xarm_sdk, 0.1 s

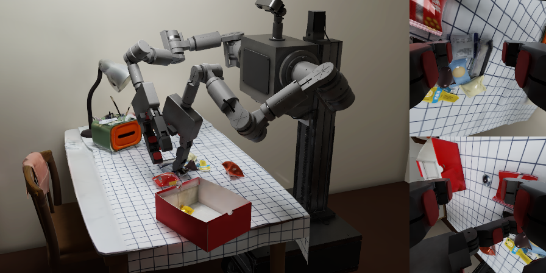R 502 29 136, -10 67 -74, 12 -73 -68, 106. L 439 -107 63, 15 -44 -89, 35 -82 46, 106. Camera 943 1740 851, -32 -88 -34, -94 34 0
right.set_servo_cartesian([502.0, 29.2, 135.8, -137.5, -0.1, 9.0])
right.set_gripper_position(850)
left.set_servo_cartesian([439.4, -106.7, 63.2, 152.6, 2.0, 22.3])
left.set_gripper_position(850)

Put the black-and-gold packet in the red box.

right.set_servo_cartesian([499.0, 28.5, 132.9, -137.8, 0.2, 8.8])
left.set_servo_cartesian([414.2, -100.7, 62.1, 153.3, 1.3, 16.9])
